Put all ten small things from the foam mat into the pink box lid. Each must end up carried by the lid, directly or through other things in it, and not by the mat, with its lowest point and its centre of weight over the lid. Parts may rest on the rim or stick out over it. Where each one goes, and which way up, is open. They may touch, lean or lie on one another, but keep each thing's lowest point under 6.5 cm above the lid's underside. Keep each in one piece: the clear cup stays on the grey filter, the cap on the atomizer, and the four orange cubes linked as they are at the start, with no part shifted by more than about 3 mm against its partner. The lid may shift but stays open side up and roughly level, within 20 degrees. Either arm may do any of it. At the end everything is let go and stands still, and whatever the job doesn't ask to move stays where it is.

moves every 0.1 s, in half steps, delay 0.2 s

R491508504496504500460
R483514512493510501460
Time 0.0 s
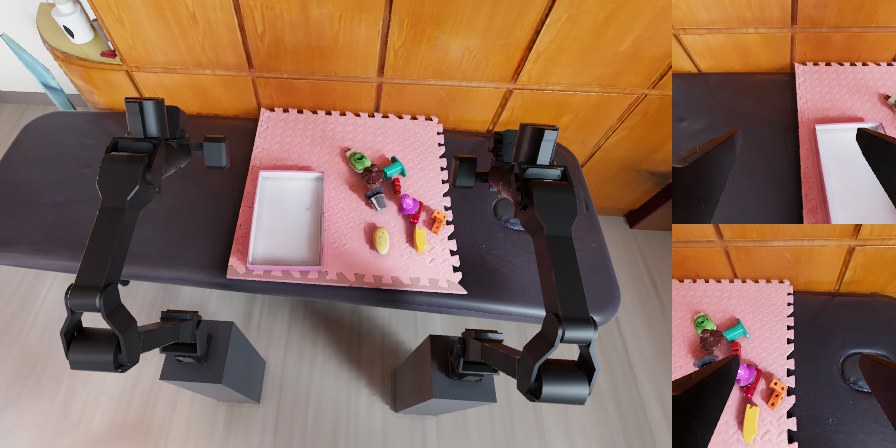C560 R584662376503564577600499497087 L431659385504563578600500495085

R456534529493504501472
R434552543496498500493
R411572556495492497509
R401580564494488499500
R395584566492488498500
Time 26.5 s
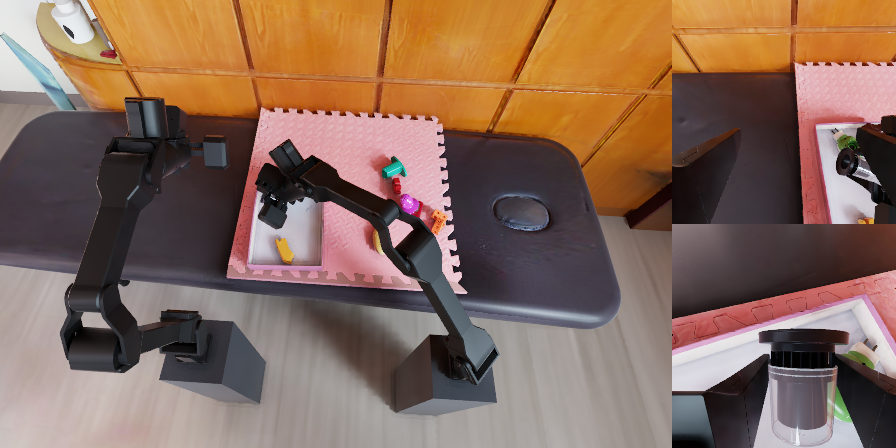C560 R463718390445578531535488593042 L431659385504563578600500495085

R496534500
R499526502
R501512503
R501504503
hold
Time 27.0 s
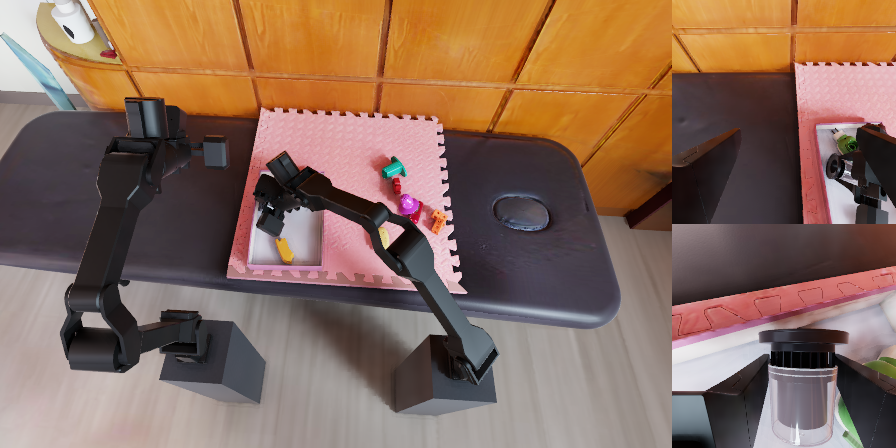C560 R460727390444578530533488594042 L431659385504563578600500495085

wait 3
R500502500500500500514
R500500500500500500514
R501484498500500500509
R500468496
R516444499500502500500
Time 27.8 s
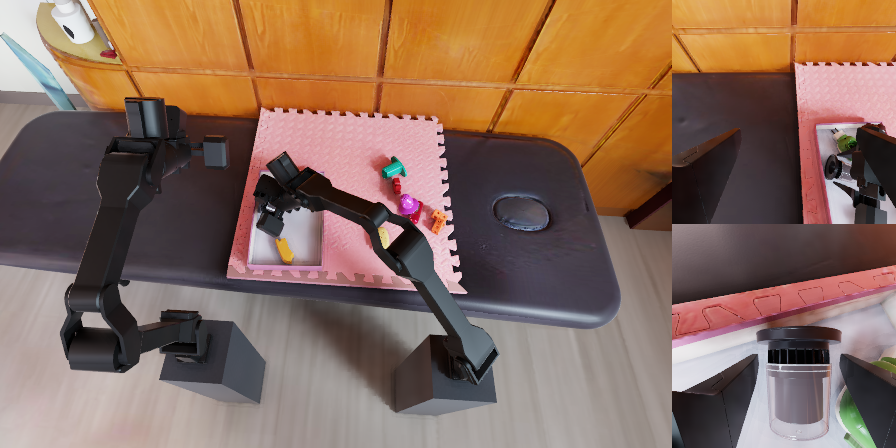C560 R460727390444578530533488594056 L431659385504563578600500495085

R534428504500506500500
R575440515496514498500
R609456528495520497500
R627480537493526496500
R631490539495528497500
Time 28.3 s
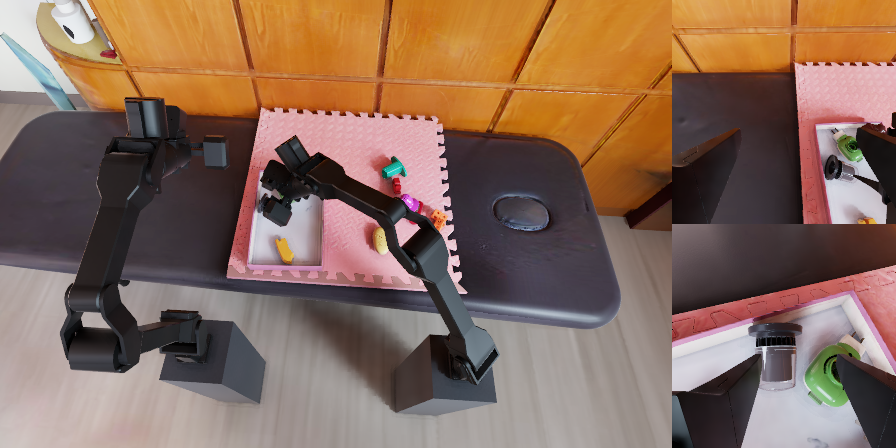C560 R470713391447578532539488592054 L431659385504563578600500495085

R630498536495528497500
R631502539495528497500
R631504541492532498500
R630506540492532498500
R628508540494532499500
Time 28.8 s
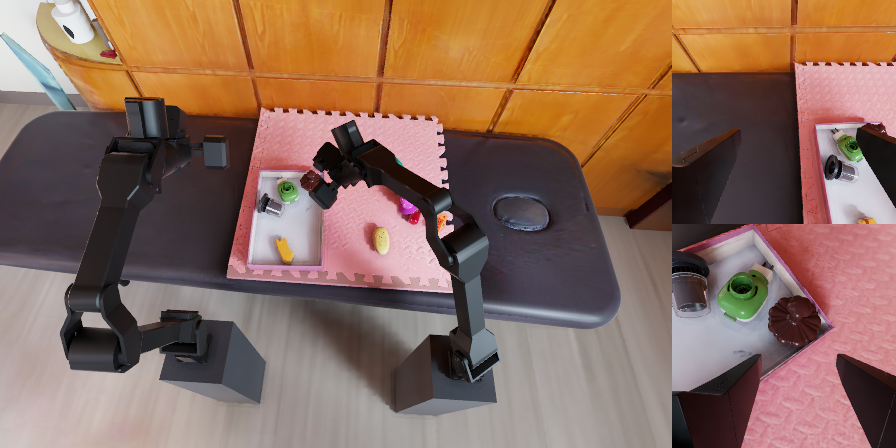C560 R503711401457581540559491580054 L431659385504563578600500495085

R629512538494532499500
R622514537491532500500
R616512536491532500500
R596512532494526499500
R579514526496522500500
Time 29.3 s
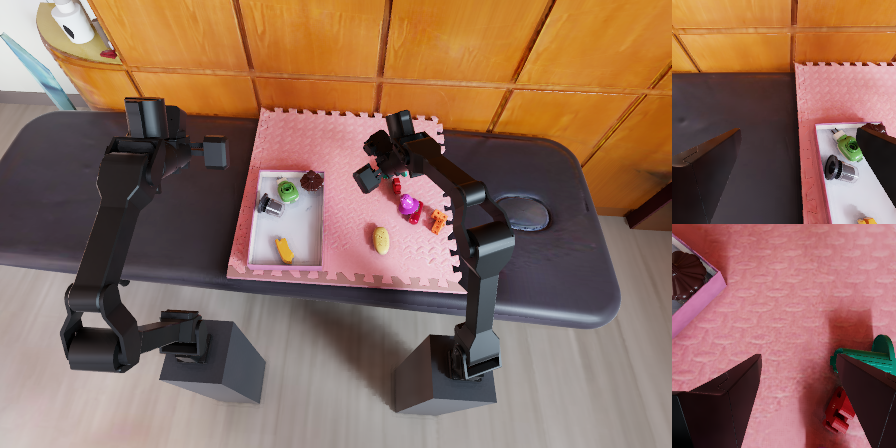C560 R535713411470584545580496560054 L431659385504563578600500495085

R555514519496516500500
R539514515493512501500
R518510509496506500500
R504504502
hold
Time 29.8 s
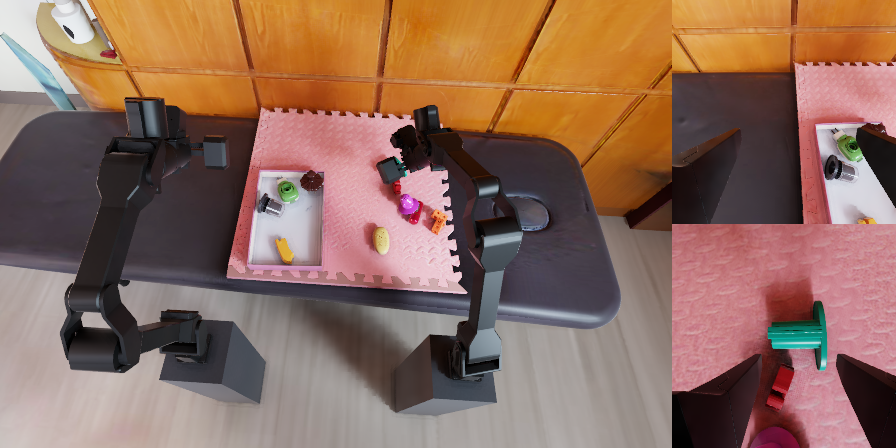C560 R551716417477586545588498548054 L431659385504563578600500495085

hold
hold
hold
R498508504500500500522
R498514508500498500522
R494520513500498500511
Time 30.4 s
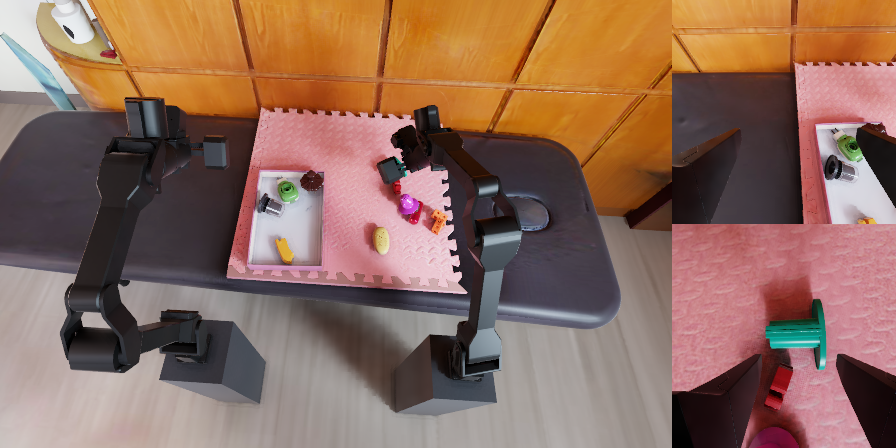C560 R551717417477586545588498547060 L431659385504563578600500495085

R493526514500498500500
R491532518
R489536521500496500500
R489536521
R489534521
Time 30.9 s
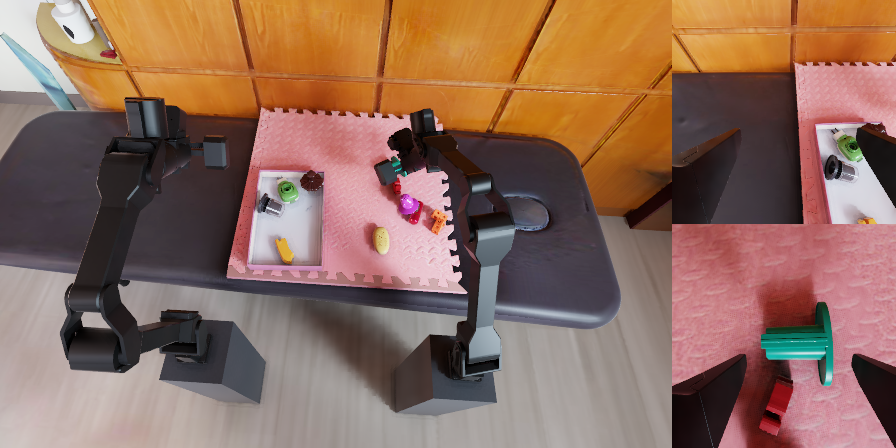C560 R550723420477586545587498548076 L431659385504563578600500495085

R492528516
R494520513
R496510507
hold
hold
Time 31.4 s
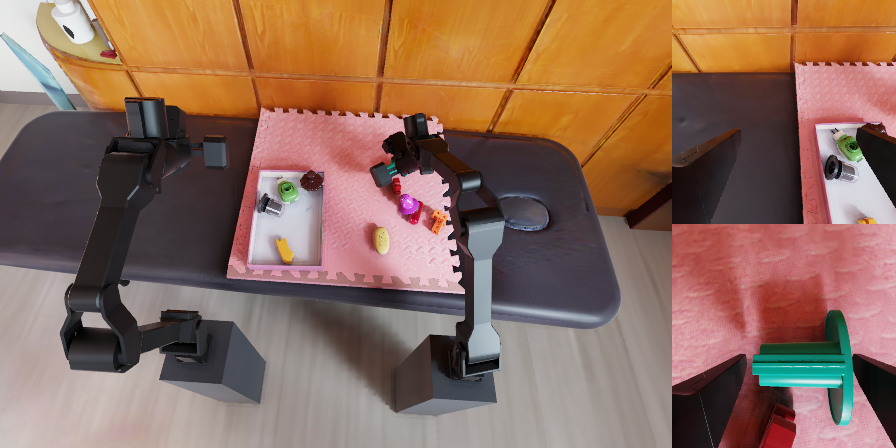C560 R548730424476586544587499550076 L431659385504563578600500495085

hold
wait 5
R500500500500500500465
R497500501500498500465
R500502500500500500479
R500500500500500500488
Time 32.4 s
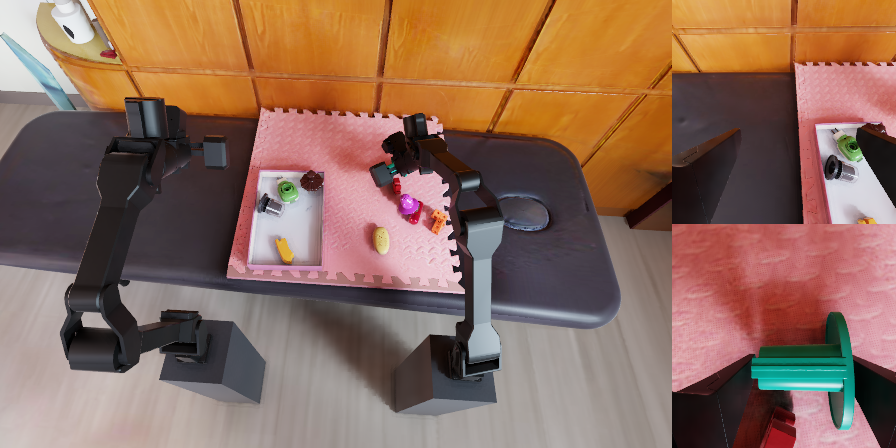C560 R547730424476586544587498550058 L431659385504563578600500495085

R500500500500500500488
R500500500500500500488
hold
R501484498
R500464500
R493436496
R484416492502498501490
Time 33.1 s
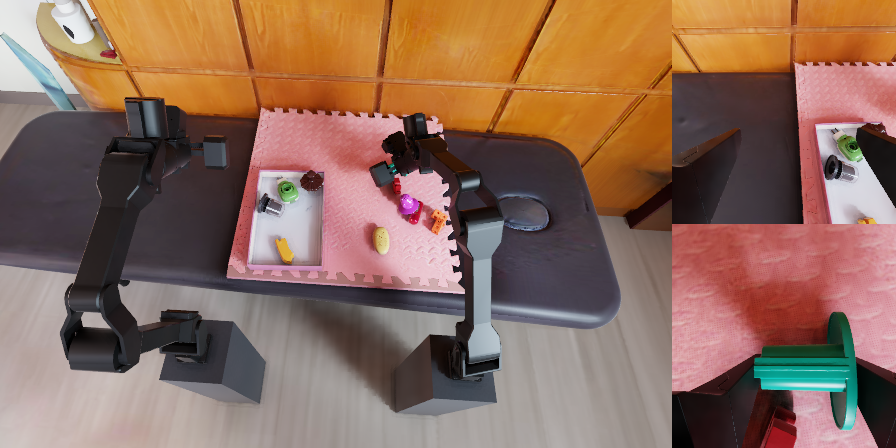C560 R547729424476587544587499550054 L431659385504563578600500495085

R453410474502492501490
R426408461502488501490
R395426445502484501490
R381442438502482501490
R372466434502480501490
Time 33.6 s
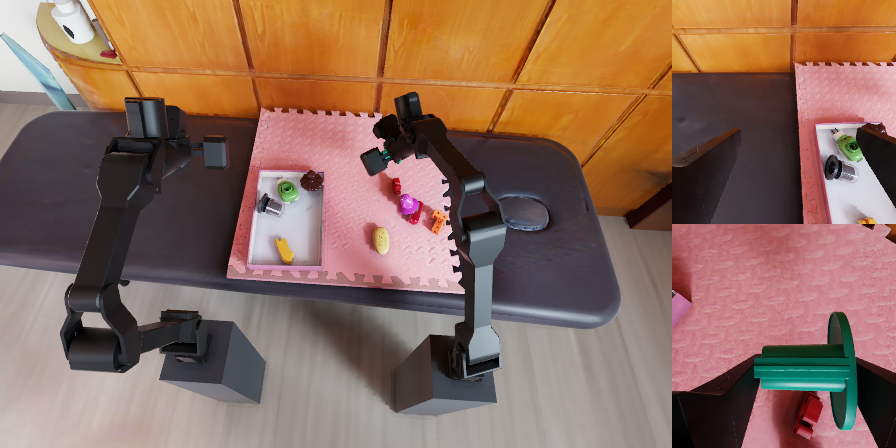C560 R536709418473586543583498555054 L431659385504563578600500495085

R369480432501480503490
R374496434501482503490
R379508437501482503490
R391528445502484501490
R403544452502486501490
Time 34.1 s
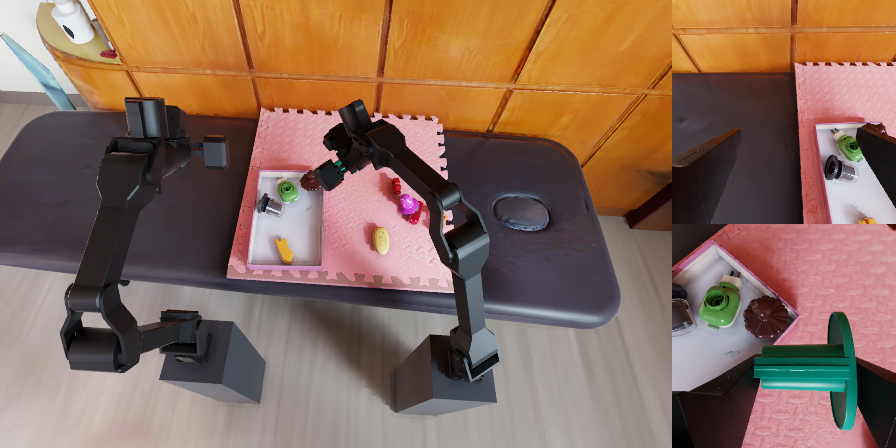C560 R504702402464585539573499568054 L431659385504563578600500495085

R429560464500490500490
R446570473499494502490
R469570487
R481568493500498500490
R492558498
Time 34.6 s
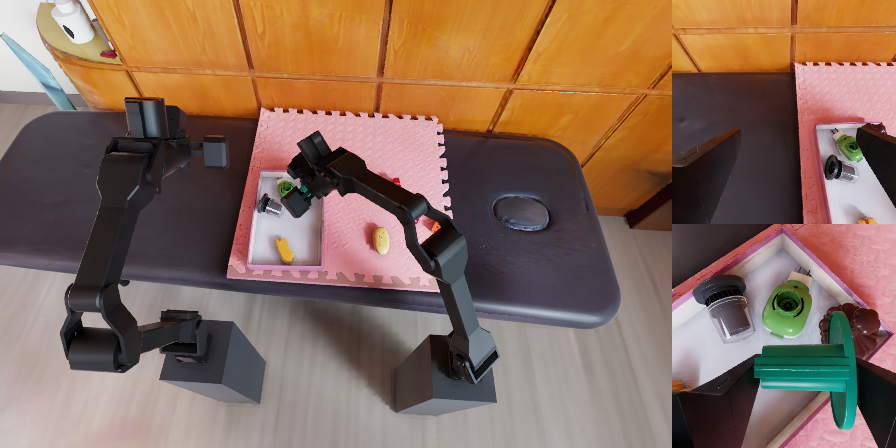C560 R485715392460584536566499575054 L431659385504563578600500495085

R496550498
R498536499
R500526500
R500514500
R500506500
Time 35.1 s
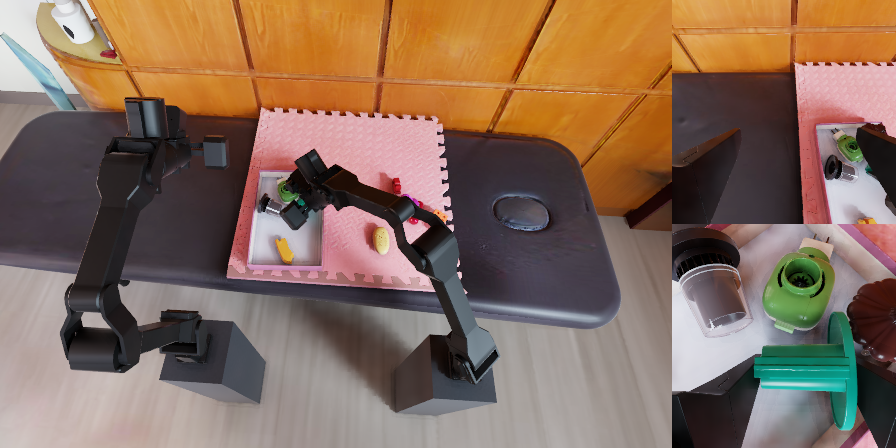C560 R484728392460584536566499575054 L431659385504563578600500495085

hold
hold
R500502500502500501514
R500502500502500501514
R503482499500500500511
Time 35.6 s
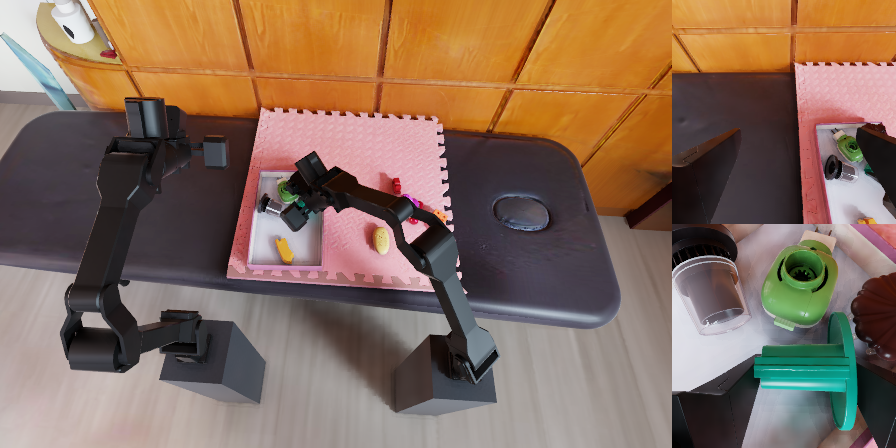C560 R484729392460584536566499575055 L431659385504563578600500495085

R507464499
R545454496494512499500
R580452493489524499500
R620466489484536496500
R639478487482542495500
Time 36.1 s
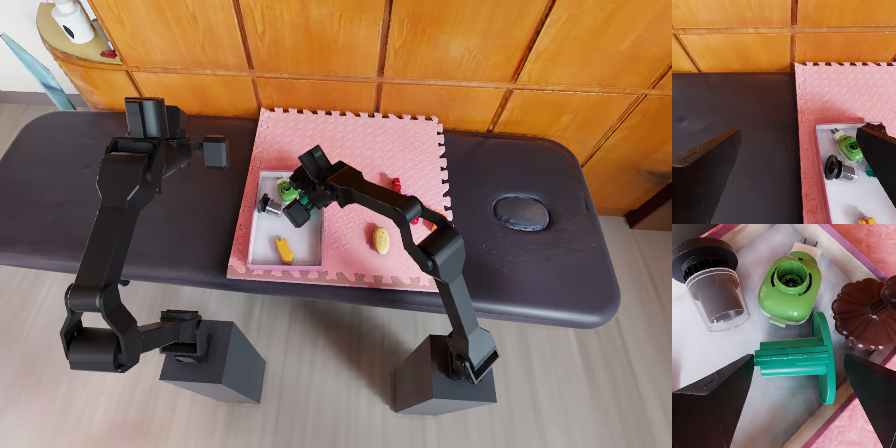C560 R489722391462585536569500572065 L431659385504563578600500495085

R649486485480548495500
R650490486479552496500
R650494486479556496500
R650496486481558497500
R651498484479562496500
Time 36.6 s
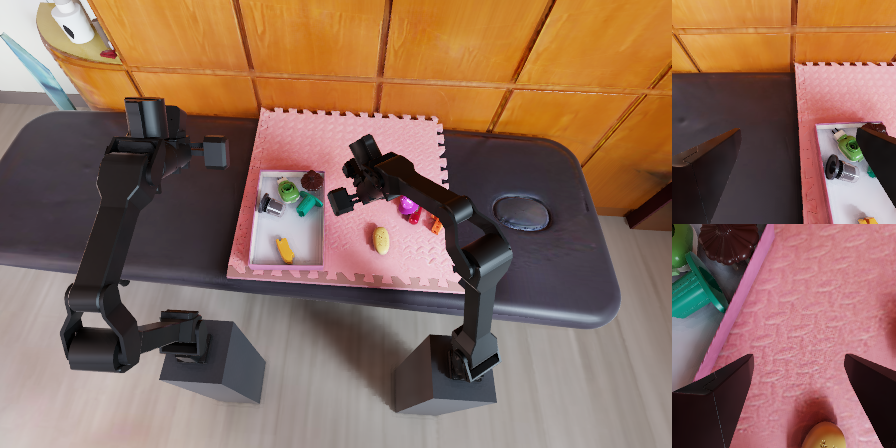C560 R524716388479592533592507539065 L431659385504563578600500495085

R649498483479566498500
R644500485479568498500
R640502485479570498500
R614504488480560499500
R592506490482552500500
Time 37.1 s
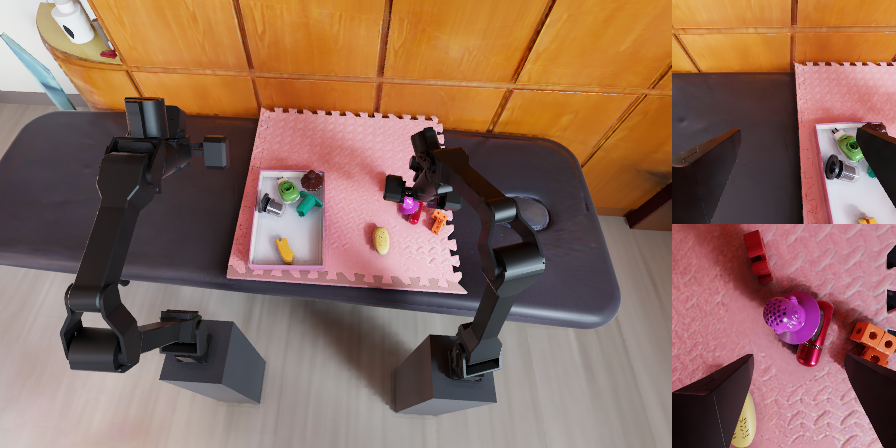C560 R561715384498597522598506482065 L431659385504563578600500495085

R555508494485536499500
R533508496489528499500
R512506499494514499500
R504504500
hold
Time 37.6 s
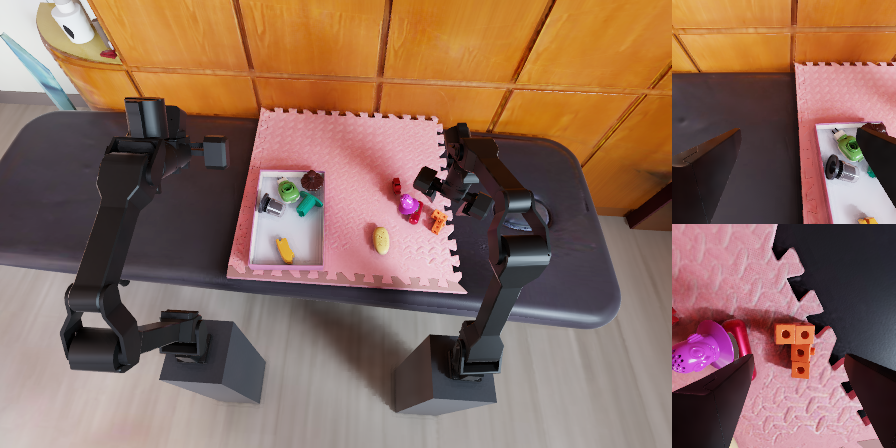C560 R578716382505600509585501448065 L431659385504563578600500495085

hold
hold
R498520504501496498492
R497538505501494498492
R497552505500494500500
R499556506500496500505
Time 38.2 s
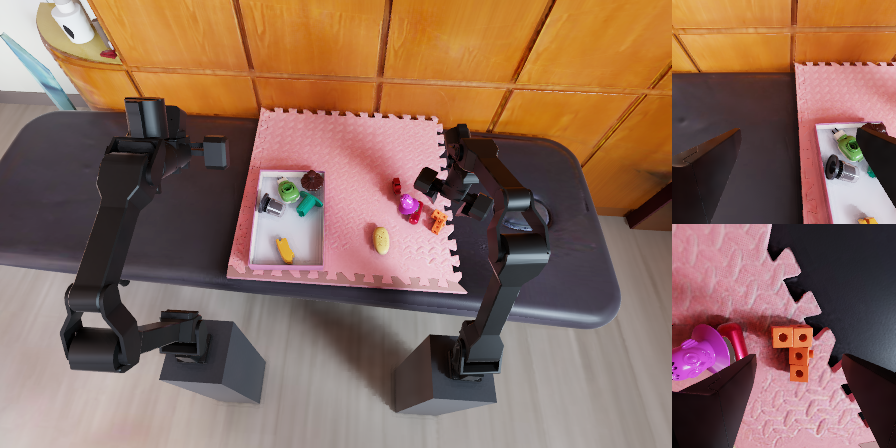C560 R578719383505600508585500448057 L431659385504563578600500495085

R500550504
R501542503
R501528503
R501522503
R500512500
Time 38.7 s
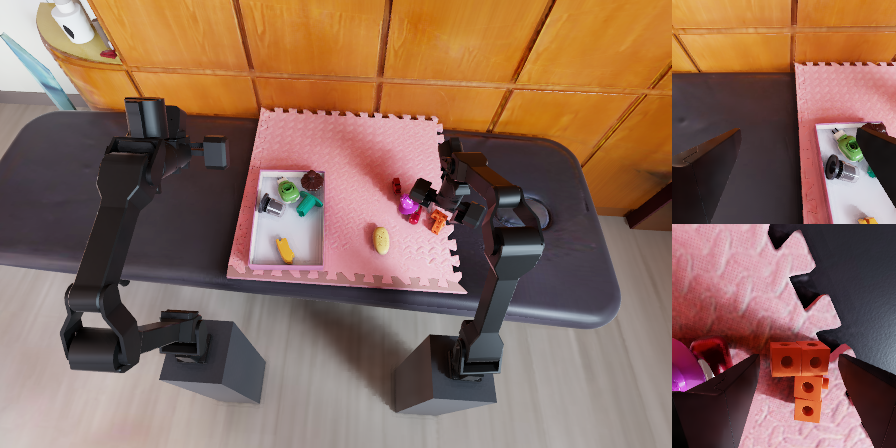C560 R578730384505599508587500450057 L431659385504563578600500495085

R498506499
R498502499
hold
hold
R499500502500500500466
R499502502500500500466
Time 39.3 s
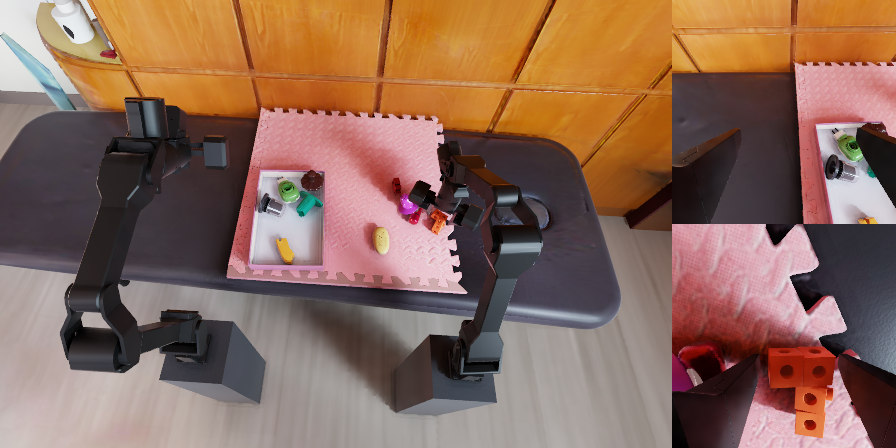C560 R578733384505600508587500450057 L431659385504563578600500495085

R500502500500500500479
R501502498500500500486
R500500500500500500487
R500500500500500500487
hold
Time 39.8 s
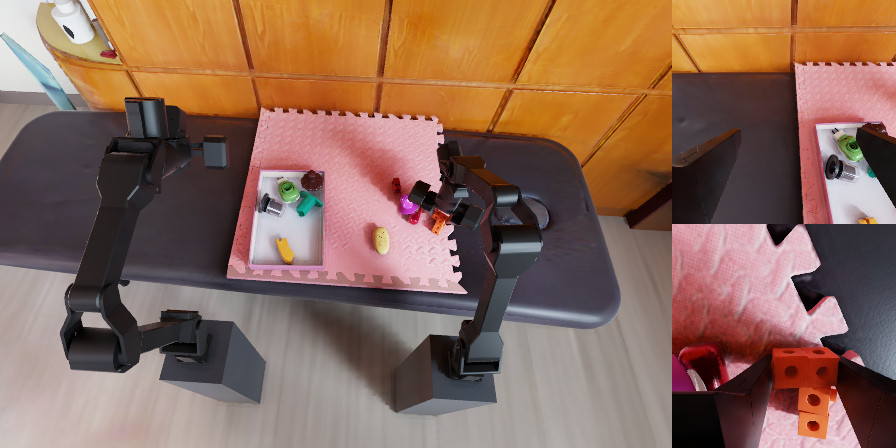C560 R578733384505599509587500450037 L431659385504563578600500495085

hold
R498484499
R495468497
R470450494502490501490
R445444488502482501490
R411442480500472500490
R392446475500466500490
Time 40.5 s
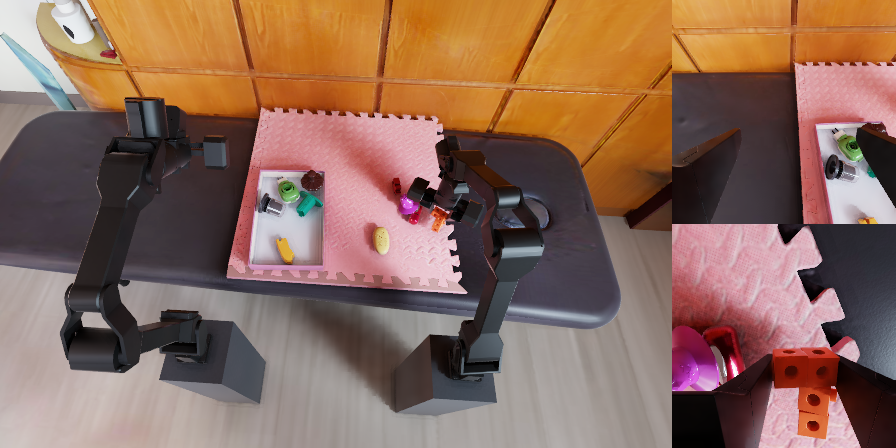C560 R575726383505600509589500454037 L431659385504563578600500495085

R374452470500460500490
R368456469502458501490
R364460468502458501490
R362466467500458500490
R361472468500460500490
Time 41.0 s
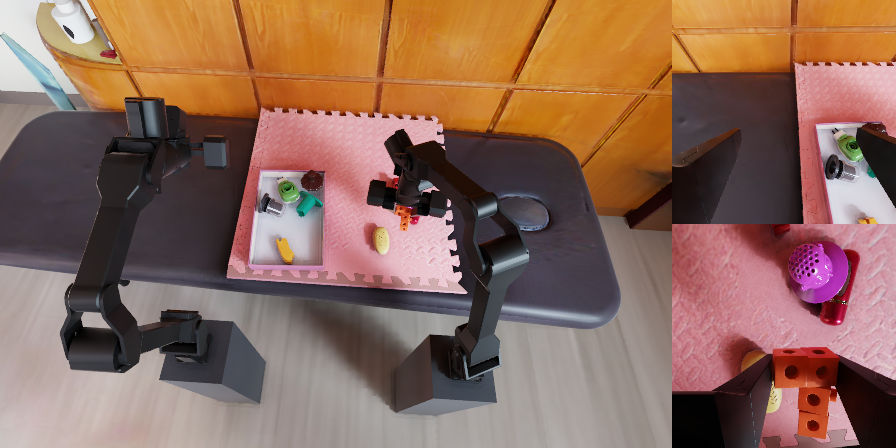C560 R546714376502599510599500484037 L431659385504563578600500495085

R361478468500460500490
R364488468500464500490
R369496468500466500490
R382510472499472502490
R391520477501476503490
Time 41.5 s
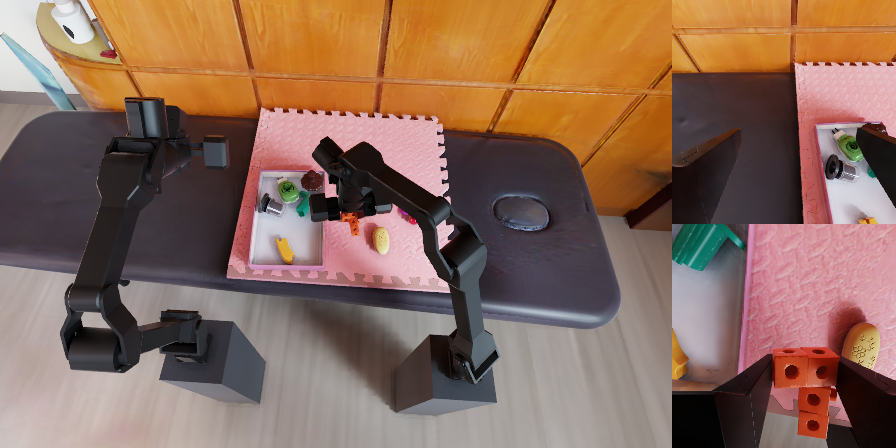C560 R511709368499600510598499518037 L431659385504563578600500495085

R415540482502482501490
R431552486500484500490
R457560492500490500490
R476562499
R489554499
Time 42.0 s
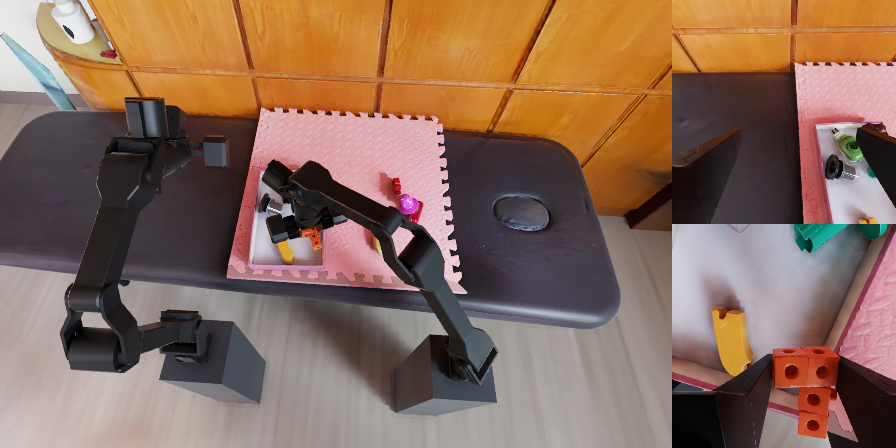C560 R488719362497600509594500535037 L431659385504563578600500495085

R496548500
R497534501
R499524502
R499512502
R500504500
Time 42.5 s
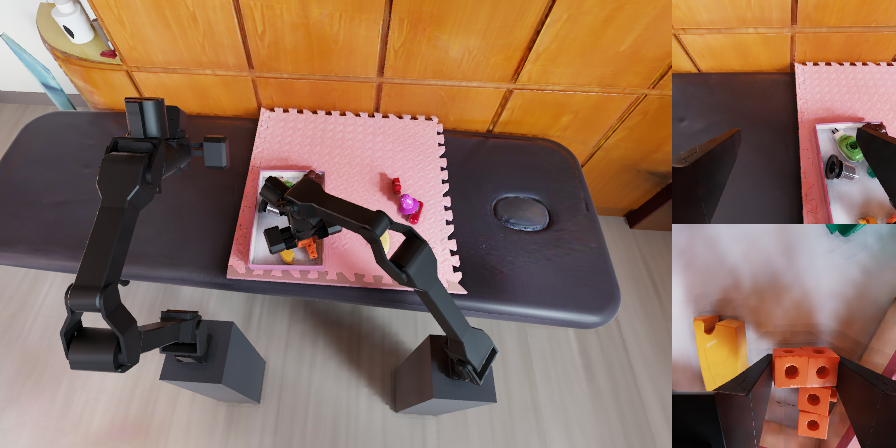C560 R486730362496600509593500537037 L431659385504563578600500495085

hold
hold
R499500502500500500514
R499500502500500500514
R500482500500500500511
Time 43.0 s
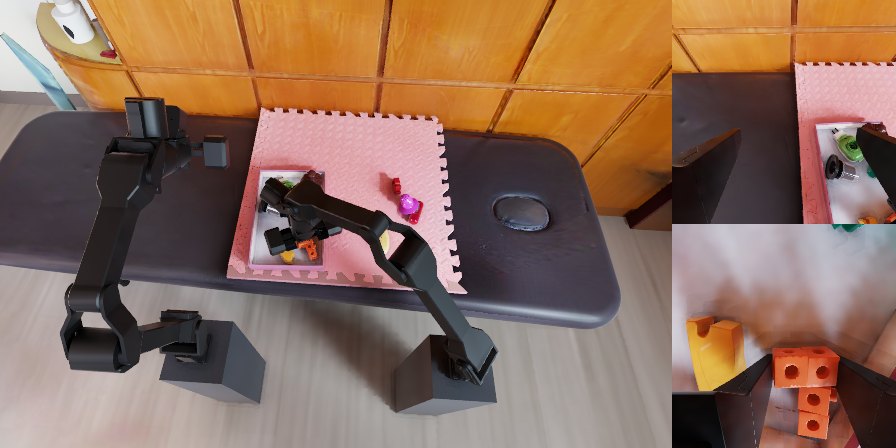C560 R486732362496600509593500537038 L431659385504563578600500495085

R503466499
R515438496502500501500
R528420494504502502500
R570424490511506505500
R606440484515510505500
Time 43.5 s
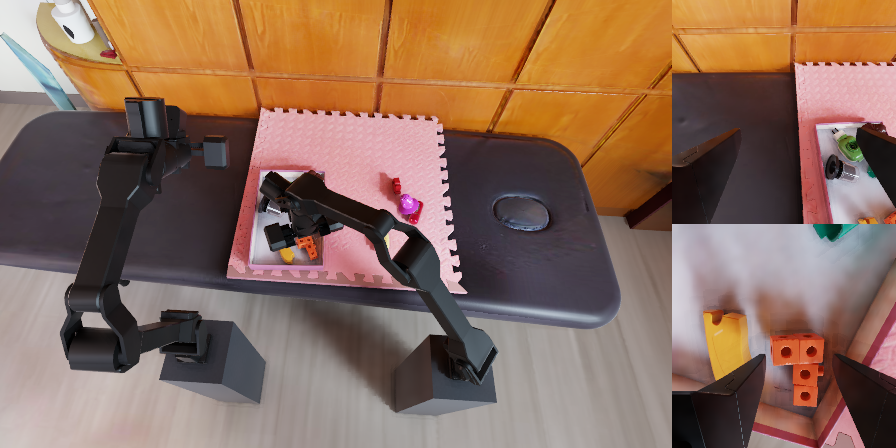C560 R488723362496599509593500536048 L431659385504563578600500495085

R630468482518516505500
R634482482520518505500
R632498483522522505500
R626506485525522504500
R604516489523520503500
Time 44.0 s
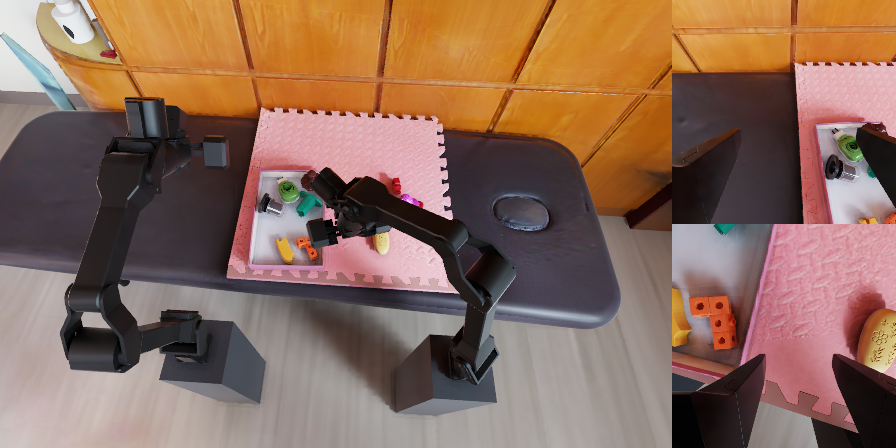C560 R516712358493597524597501525048 L431659385504563578600500495085

R587522492519520503500
R554526500515514501500
R530530504513508500500
R510518503506502501500
R502506501
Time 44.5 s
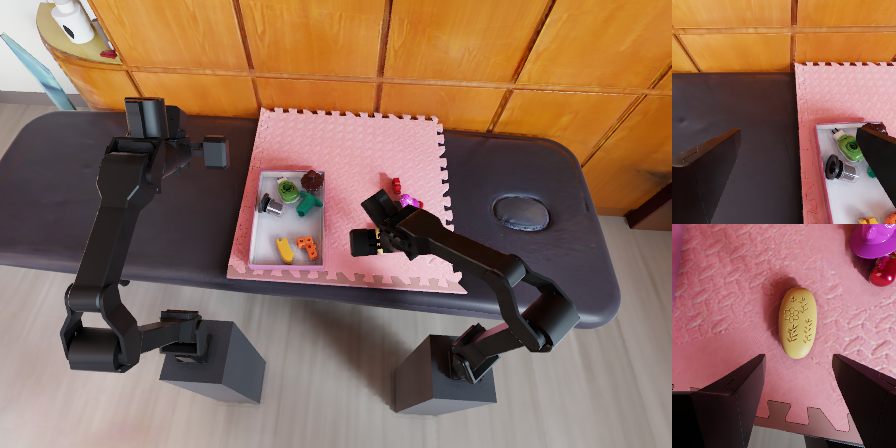C560 R537716356496591541600500510048 L431659385504563578600500495085

hold
hold
hold
R496512516500502500512
R495528529500502500512
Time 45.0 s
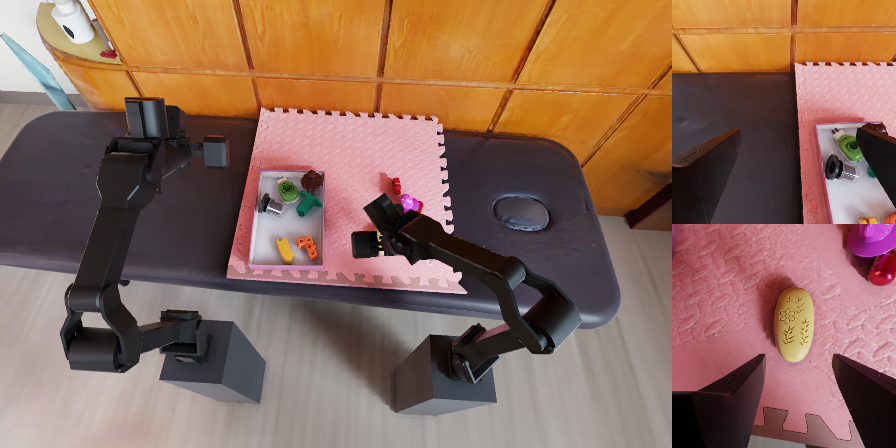C560 R538717357496590543600500509048 L431659385504563578600500495085

R495542536500502500505
R496550534498502499500
R496548530498504499500
R497540523
R499530515
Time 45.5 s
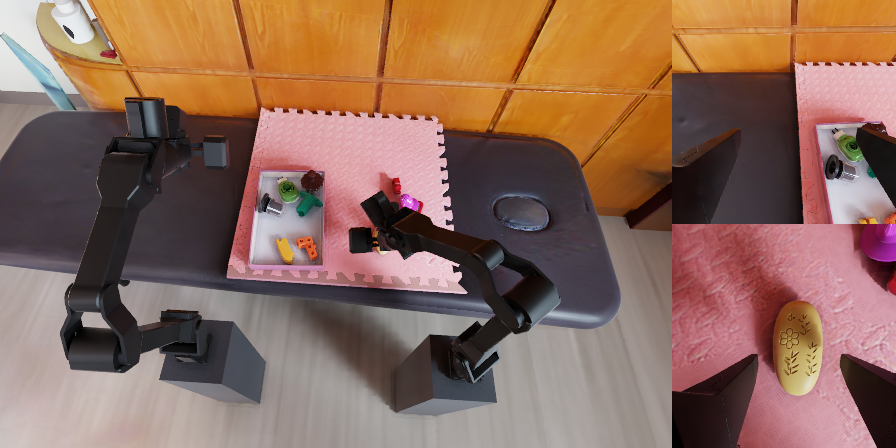C560 R537726363497591542600500507059 L431659385504563578600500495085

R499522511
R500512504
R499504502
hold
hold
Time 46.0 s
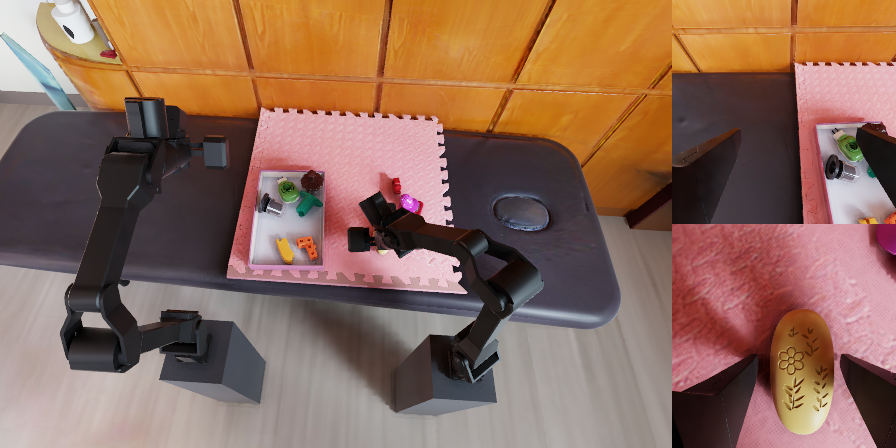C560 R537732366498591542600500506059 L431659385504563578600500495085

R500502500500502500466
R500502500500502500466
R499502502500500500479
R500500500500500500487
R500500500500500500487
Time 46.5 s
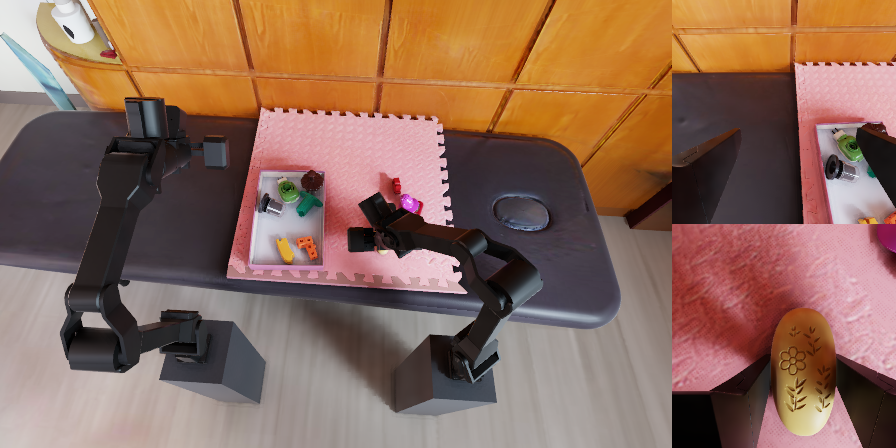C560 R537732366498591542600500506039 L431659385504563578600500495085

R500500500500500500487
R495484502500498500490
R488468501500496500490
R458458504502486501490
R435456505500478500490
R400456508500468500490
R380458511500464500490
